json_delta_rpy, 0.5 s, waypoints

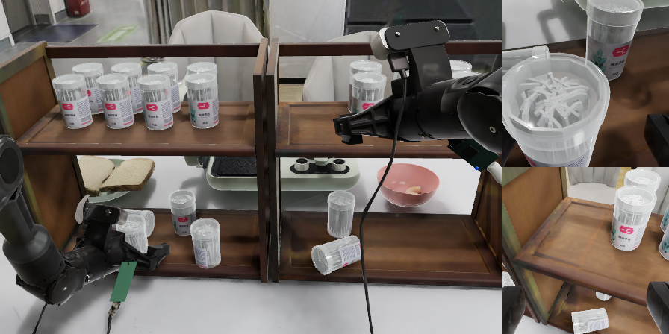R 303 -144 356, 84 31 -44, 35 -94 1, 83. L 409 242 54, 86 -31 -41, -33 -94 1, 83. Camera -249 -31 604, 86 8 -50, 7 -100 -3

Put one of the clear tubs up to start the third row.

{"right": {"position": {"x": -0.1, "y": -0.3, "z": 0.3}, "rotation": {"roll": -0.5, "pitch": 0.0, "yaw": 0.1}, "grip": 1.00}, "left": {"position": {"x": 9.0, "y": 13.7, "z": 9.1}, "rotation": {"roll": 0.7, "pitch": 0.5, "yaw": -15.6}, "grip": 0.83}}
